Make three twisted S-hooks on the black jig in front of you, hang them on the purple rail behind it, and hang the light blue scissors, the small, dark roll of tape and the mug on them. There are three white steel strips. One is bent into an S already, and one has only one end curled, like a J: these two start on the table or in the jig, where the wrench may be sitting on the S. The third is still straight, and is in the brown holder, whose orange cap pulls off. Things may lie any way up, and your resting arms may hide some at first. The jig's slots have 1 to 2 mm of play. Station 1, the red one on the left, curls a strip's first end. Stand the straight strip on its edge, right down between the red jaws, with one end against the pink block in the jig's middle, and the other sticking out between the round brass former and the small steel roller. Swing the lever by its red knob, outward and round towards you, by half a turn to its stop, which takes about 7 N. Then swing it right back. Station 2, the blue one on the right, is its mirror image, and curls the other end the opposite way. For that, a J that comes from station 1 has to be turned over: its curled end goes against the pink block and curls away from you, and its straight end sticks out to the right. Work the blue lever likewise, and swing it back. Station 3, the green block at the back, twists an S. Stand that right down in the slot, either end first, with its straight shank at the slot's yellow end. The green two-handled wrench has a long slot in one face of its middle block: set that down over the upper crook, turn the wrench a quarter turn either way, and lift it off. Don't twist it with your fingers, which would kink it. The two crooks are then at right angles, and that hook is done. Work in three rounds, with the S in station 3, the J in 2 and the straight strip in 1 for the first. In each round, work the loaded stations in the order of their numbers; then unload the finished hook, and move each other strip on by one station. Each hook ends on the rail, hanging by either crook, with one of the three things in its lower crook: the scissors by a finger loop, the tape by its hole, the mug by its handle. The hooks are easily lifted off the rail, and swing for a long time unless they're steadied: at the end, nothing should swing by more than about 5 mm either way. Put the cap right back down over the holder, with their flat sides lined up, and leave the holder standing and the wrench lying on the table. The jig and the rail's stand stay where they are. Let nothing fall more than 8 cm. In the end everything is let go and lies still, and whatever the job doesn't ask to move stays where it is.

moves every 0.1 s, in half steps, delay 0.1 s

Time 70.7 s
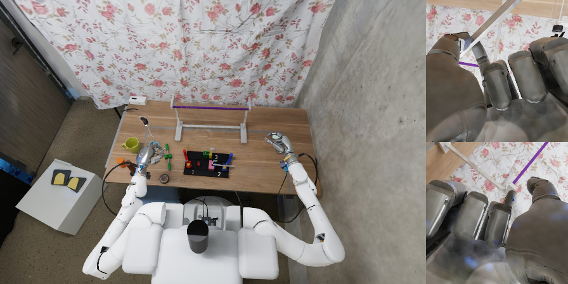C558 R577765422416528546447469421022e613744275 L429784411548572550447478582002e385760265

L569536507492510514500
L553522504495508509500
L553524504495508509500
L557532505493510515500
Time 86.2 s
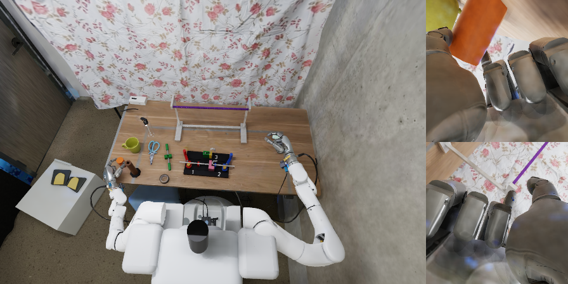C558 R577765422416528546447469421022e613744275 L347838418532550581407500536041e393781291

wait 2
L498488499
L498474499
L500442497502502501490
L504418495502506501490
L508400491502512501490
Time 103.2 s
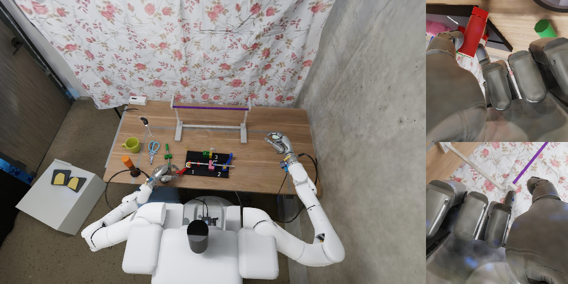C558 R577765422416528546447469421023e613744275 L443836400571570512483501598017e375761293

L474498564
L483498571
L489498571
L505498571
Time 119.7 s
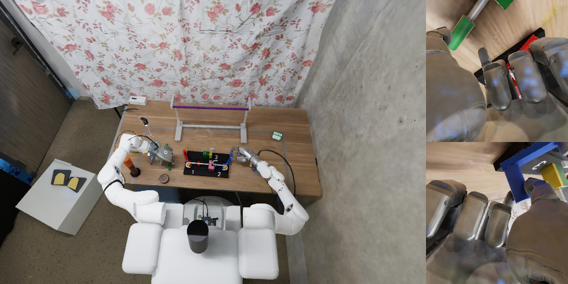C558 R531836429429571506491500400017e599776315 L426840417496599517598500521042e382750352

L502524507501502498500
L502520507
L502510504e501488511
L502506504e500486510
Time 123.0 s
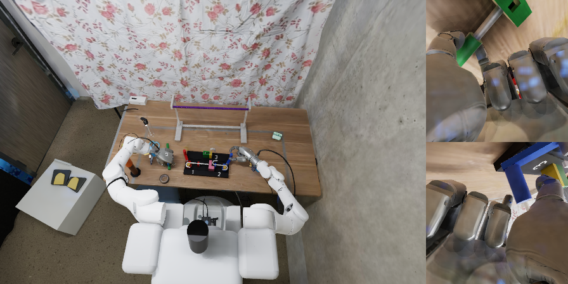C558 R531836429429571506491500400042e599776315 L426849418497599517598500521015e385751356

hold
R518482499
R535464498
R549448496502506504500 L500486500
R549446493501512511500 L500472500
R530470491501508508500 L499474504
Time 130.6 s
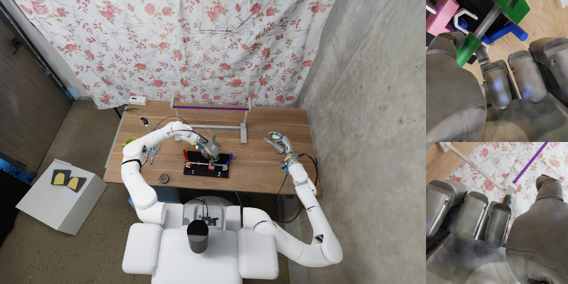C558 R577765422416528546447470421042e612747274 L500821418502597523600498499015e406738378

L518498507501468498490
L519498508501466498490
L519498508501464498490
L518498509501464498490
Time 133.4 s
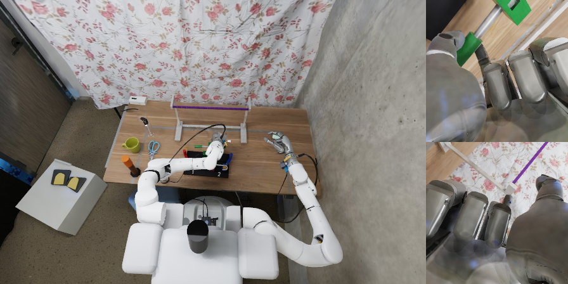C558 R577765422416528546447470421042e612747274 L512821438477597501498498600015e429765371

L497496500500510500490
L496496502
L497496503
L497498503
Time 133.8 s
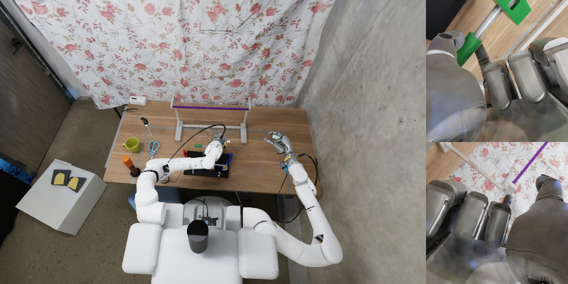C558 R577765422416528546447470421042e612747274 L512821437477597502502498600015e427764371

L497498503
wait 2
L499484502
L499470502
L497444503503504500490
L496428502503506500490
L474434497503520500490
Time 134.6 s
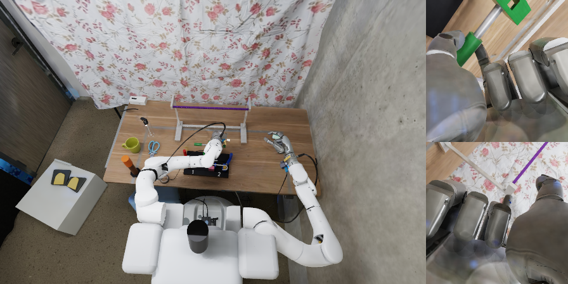C558 R577765422416528546447470421042e612747274 L512814437477597502504499600015e424761372

L452450492500534500490e396456498
L426474489500532500490e380460480
L419482492504526501490
L426492487502522501490
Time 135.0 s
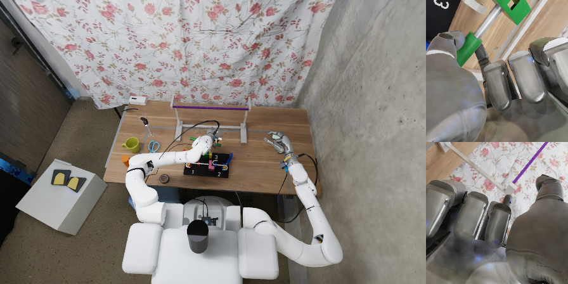C558 R577765422416528546447470421042e612747274 L503807434479597507525499597015e407754371

L427506482500520500490
L423512484502520501490
L420518482500520503490
L446512487499510502490
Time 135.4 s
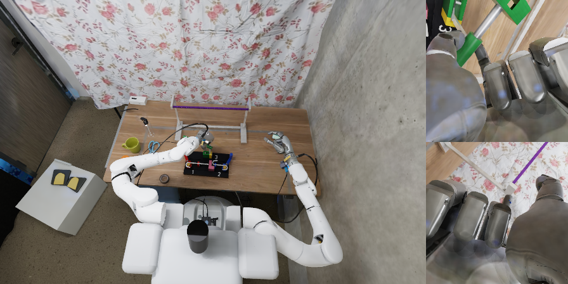C558 R577765422416528546447470421042e612747274 L489808431480597511541498591015e390749361

L446512490499510502490
L444518483500516500490
L423526484500516503490
L448518489499508502490
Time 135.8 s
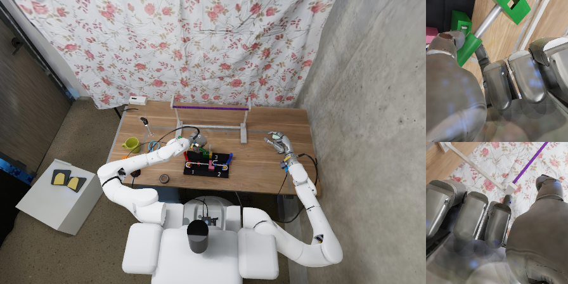C558 R577765422416528546447470421042e612747274 L479810427481597513550498586015e380744353

L448520489499508502490
L443524485500516500490
L423532484499516502490
L445524492497508503490
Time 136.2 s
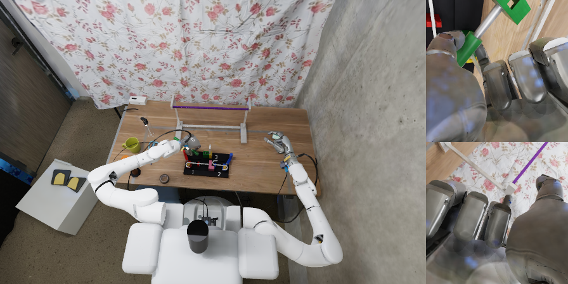C558 R577765422416528546447470421042e612747274 L468814424483597516559497580015e374739346

L448526489497508503490
L447530483500516500490
L427540482499516502490
L448530489497508503490
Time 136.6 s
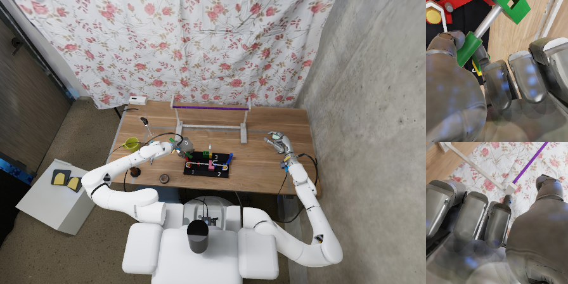C558 R577765422416528546447470421042e612747274 L458819422484597518567497574015e371735340

L452532489497510503490
L450536485500518500490
L431548483497518500490e497510487
L452534489497510500490e499512492
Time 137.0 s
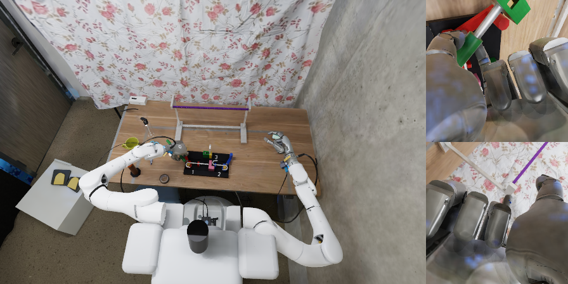C558 R577765422416528546447470421042e612747274 L448825419486597519575498566015e370734338

L461538491497512500490
L462548487499522502490
L453554488499522502490
L469552491497518500490
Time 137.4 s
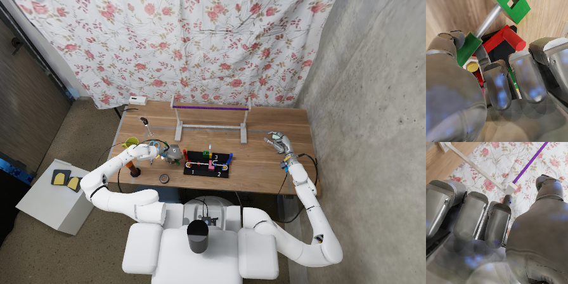C558 R577765422416528546447470421042e612747274 L439833417488597521583499555015e371737338

L484550495497512500490
L494542498498510499490
L498536499
L500532497
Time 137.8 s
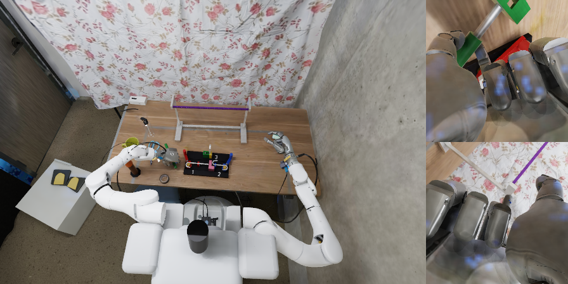C558 R577765422416528546447470421042e612747274 L436841416490597522588499547015e373741342

L503526497
L503522497
L501518498
L501518498
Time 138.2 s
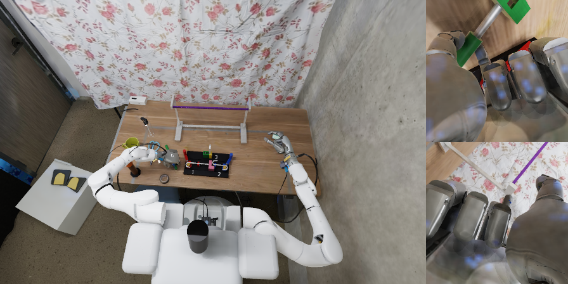C558 R577765422416528546447470421042e612747274 L436845416490597521588499547015e374743343

L501518498
L503518497e505518497
L500514497e504516495
L503508497
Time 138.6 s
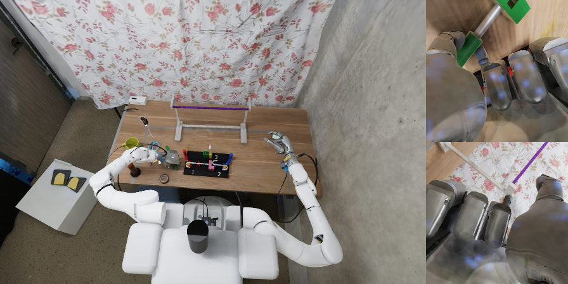C558 R577765422416528546447470421042e612747274 L436848416490597521588499547015e375745343

L501504498
L501504498
L500504497
L500504497
L500504497
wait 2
L500502497499500502514
L500500497
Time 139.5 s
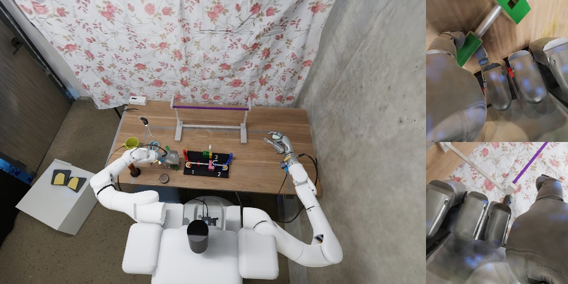C558 R577765422416528546447470421042e612747274 L436849416490597521588499547015e375746343

L498500499500500500513
L500496503
L500496503500498500516
L499496502500500500515
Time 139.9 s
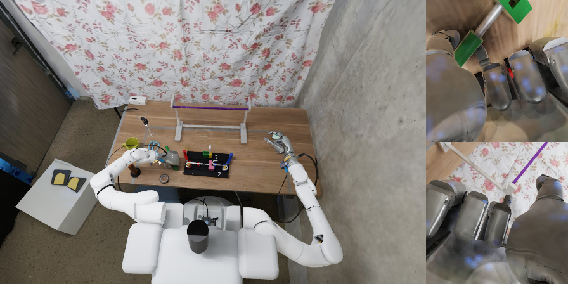C558 R577765422416528546447470421042e612747274 L436849416490597521588499547029e375746343

L503478497500500500507
L505460494
L505448497
L504448495
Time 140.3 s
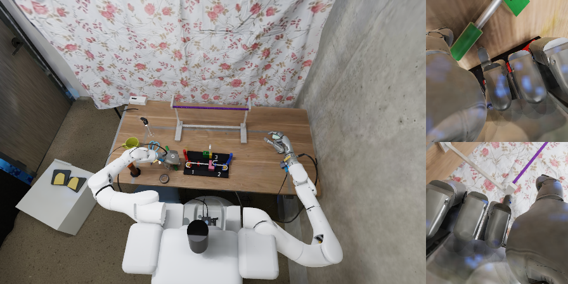C558 R577765422416528546447470421042e612747274 L437845414490597520588500548039e374744341

L520448501506504502500
L537446505510510503500
L565430509514516501500
L578416512519520502500
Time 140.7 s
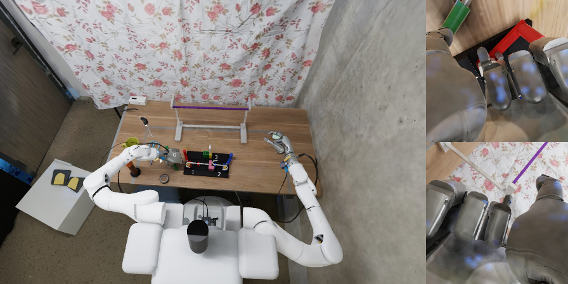C558 R577765422416528546447470421042e612747274 L442835414489596524590499544039e372740340

L591412514523522503495e506504512
L596416518525524504495e514512521
L591438514520522504495
L580456513517520504500
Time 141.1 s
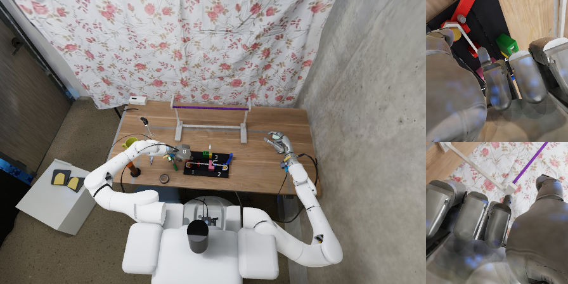C558 R577765422416528546447470421042e612747274 L458820417490591540595497530036e373740343

L573462518517520504500
L551472510512514502500
L553478514513514500500
L561486521516516503500
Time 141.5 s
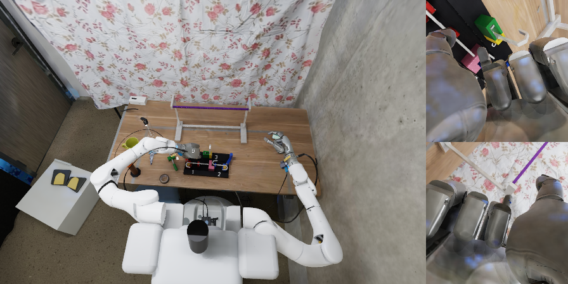C558 R577765422416528546447470421042e612747274 L470815419493587550598498518034e377743349

L577484519516520503500
L573494518517520504500
L565502519516518503500
L556506514512514502500
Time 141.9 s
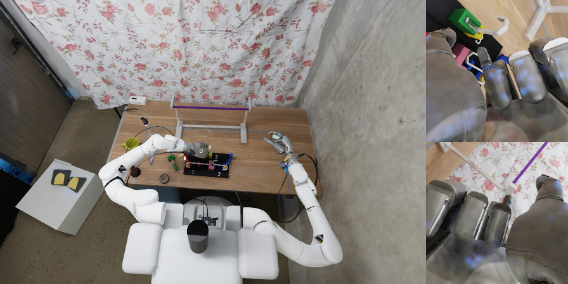C558 R577765422416528546447470421042e612747274 L482813423498580561600499505034e383747356

L544506512509512502500
L531502507504508501500
L523504506504506501500
L519506508506506502500
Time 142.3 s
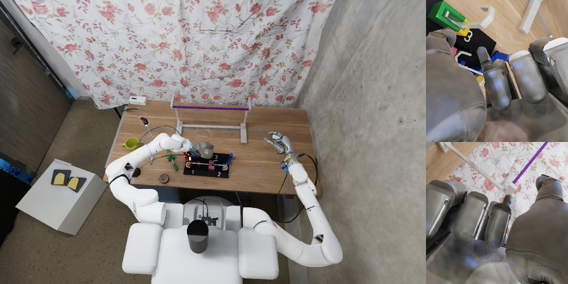C558 R577765422416528546447470421042e612747274 L490815426501576565600500498034e388749360

L519506505504504501500
L517504504503504500500
L516504505503504500500
L515504504503504500500
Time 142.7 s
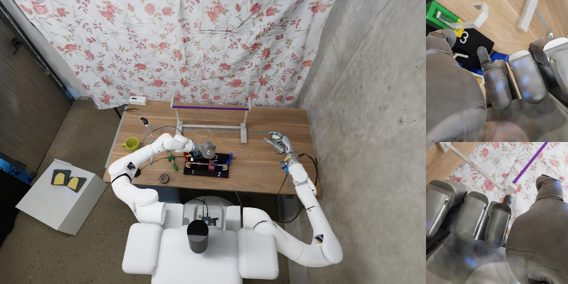C558 R577765422416528546447470421042e612747274 L493816427502574567600502495034e391751362

L515504504503504500500
L512502504
L509500502
L504498501
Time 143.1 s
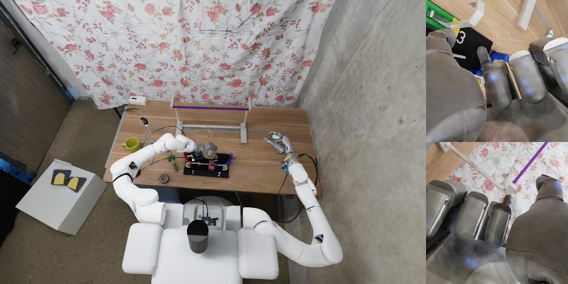C558 R577765422416528546447470421042e612747274 L495817427504573568600502493034e392751363

hold
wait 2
L501508511
L502518520
L501522521500502500500
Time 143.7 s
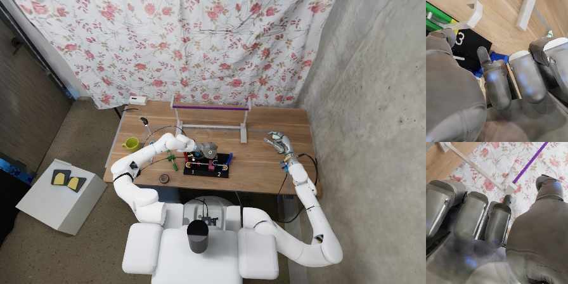C558 R577765422416528546447470421042e612747274 L496818429504573569600502493034e393752363

L502518517
L500514513
L502508507
L501508506
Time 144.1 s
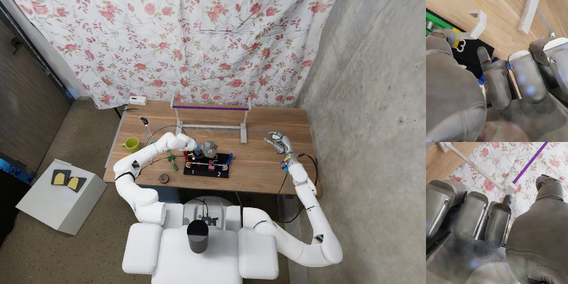C558 R577765422416528546447470421042e612747274 L496822432504573569600502492034e395752364

L501508508
L500510510
L502510510
L502508507
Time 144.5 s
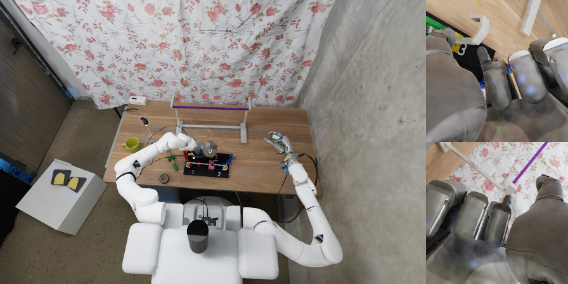C558 R577765422416528546447470421042e612747274 L496824434504573569600502492034e396753365

L502504504501500498467
L502500501501500498467
hold
L497502497
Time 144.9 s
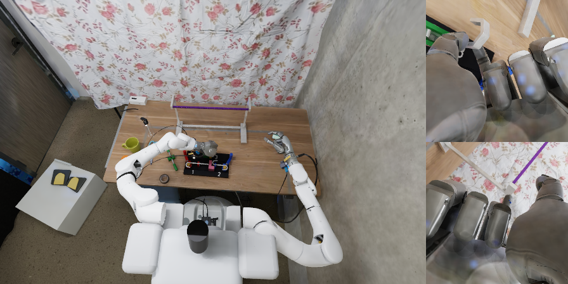C558 R577765422416528546447470421042e612747274 L496824435505572569600501492007e397753365

L497502497
L498502499
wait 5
L498488499
L498472499
L502440504
L505416509
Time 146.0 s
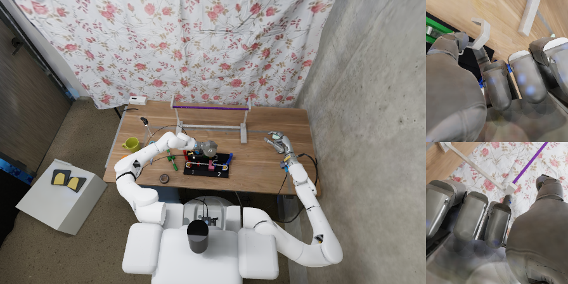C558 R577765422416528546447470421042e612747274 L495822433504573568600501492007e397752366

L533406539
L556408568
L574408577507500498496
L576404574507500498496
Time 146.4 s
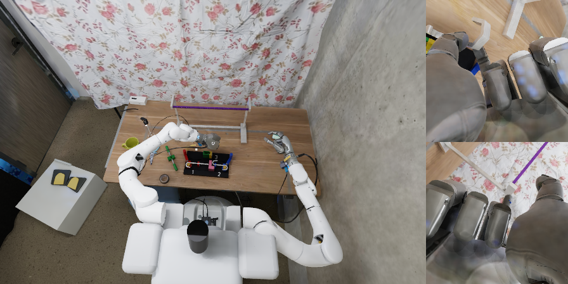C558 R577765422416528546447470421042e612747274 L501808440504573568600502492007e402746372

L577402567514498496496
L575402563523498493496
L577402552528498491496
L576400546528496491496
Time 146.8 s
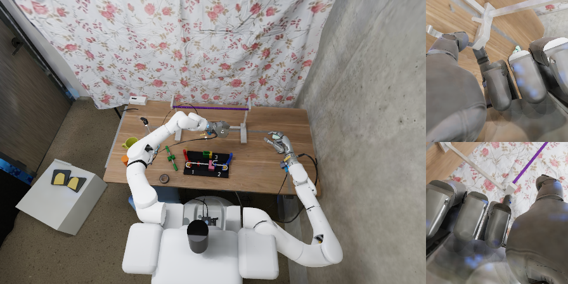C558 R577765422416528546447470421042e612747274 L515791453504566575600501494007e414740380

L578396540528496491496
L580394534528498491496
L569408532525498492496
L559420532521498494496
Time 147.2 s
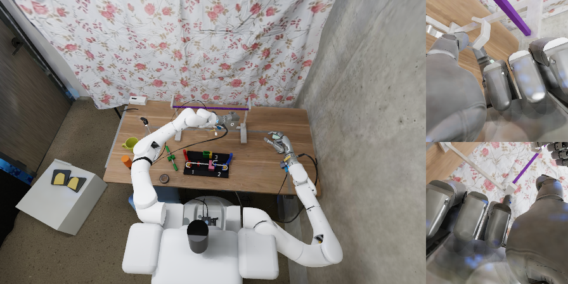C558 R577765422416528546447470421042e612747274 L528774461505551586600497496007e421737383

L533450529511498496496
L517472524
L506486521
L506486518
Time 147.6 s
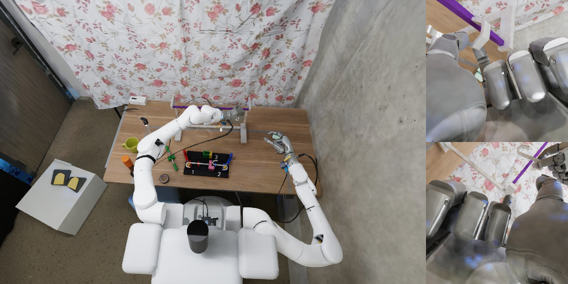C558 R577765422416528546447470421042e612747274 L533767466504546589600495497007e426734384

L507484516
L506486515
L506486515
L507488511
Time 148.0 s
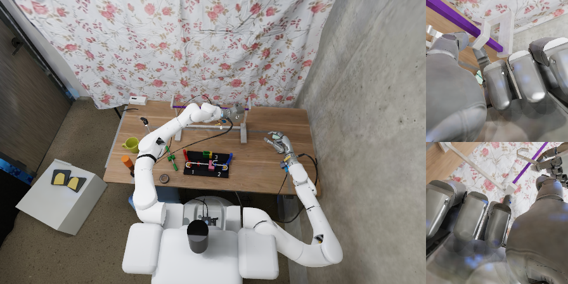C558 R577765422416528546447470421042e612747274 L533766469504546589600495497007e428733385

L506488505
L507488501
L507488501
L507488501
L507490501
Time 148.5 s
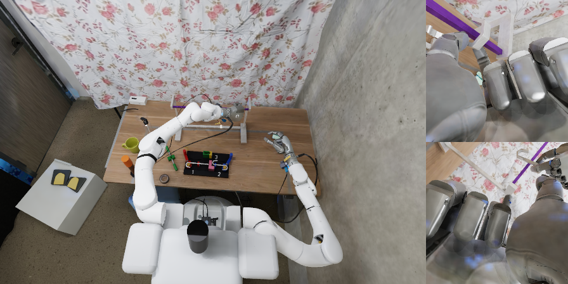C558 R577765422416528546447470421042e612747274 L533766470504546589600495497007e428732385

L506492499
L503496500
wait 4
L500508503496506502496
L501516506489510504496
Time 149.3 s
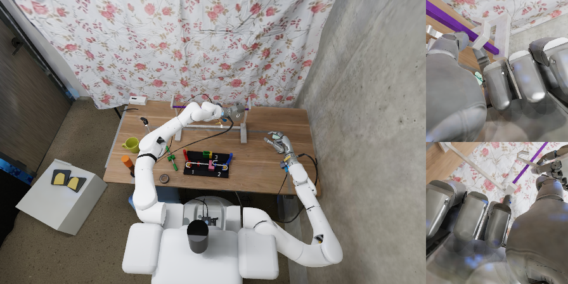C558 R577765422416528546447470421042e612747274 L535765470506546589600495496007e429731385

L494522513489506504496
L495522516495502503496
L496522512
L499520507
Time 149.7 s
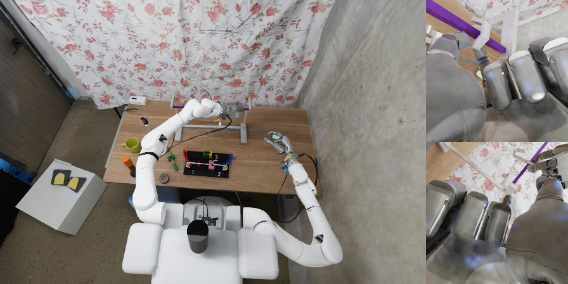C558 R577765422416528546447470421042e612747274 L534769472509551586600497492007e432728386

L499516507
L501516506
L498518506
L499520504
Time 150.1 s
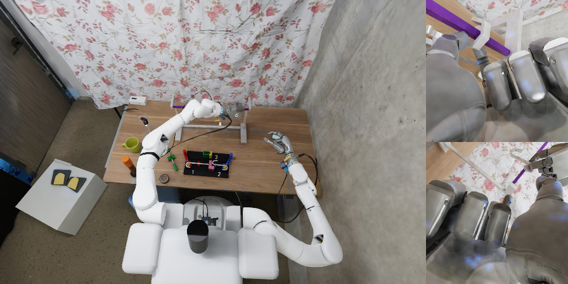C558 R577765422416528546447470421042e612747274 L535771473509550586600497492007e433729386

L498520506
L497522507
L492518507
L489514507
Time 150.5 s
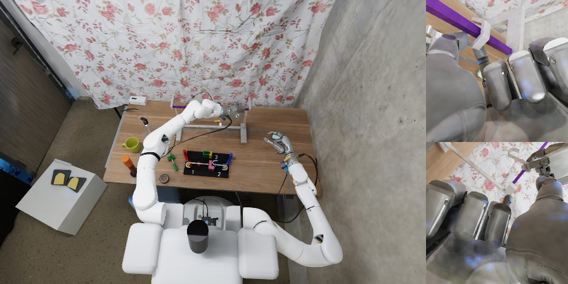C558 R577765422416528546447470421042e612747274 L535773473510551586600496491007e434729386

L492508504
L496506502
L496506502
L496506502
L496504502
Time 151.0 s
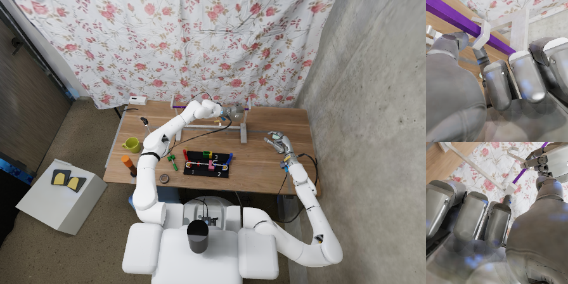C558 R577765422416528546447470421042e612747274 L535774474509551586600497492007e434729386

hold
hold
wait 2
L500500500500500500514
hold
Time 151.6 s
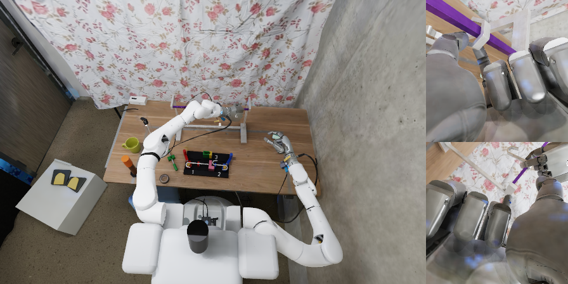C558 R577765422416528546447470421042e612747274 L534775474509551586600497492007e434730386

L500500500500500500496
L500500500500500500491
hold
hold
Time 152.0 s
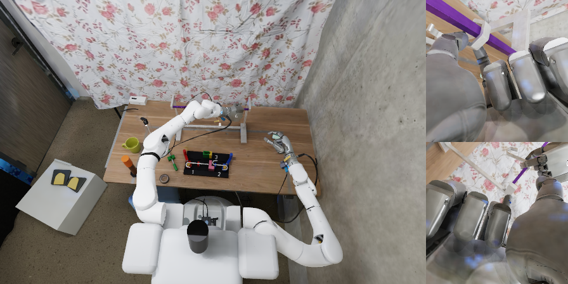C558 R577765422416528546447470421042e612747274 L534775474509551586600497492007e434730386

hold
hold
L500500500500500500510
L500500500500500500510
hold
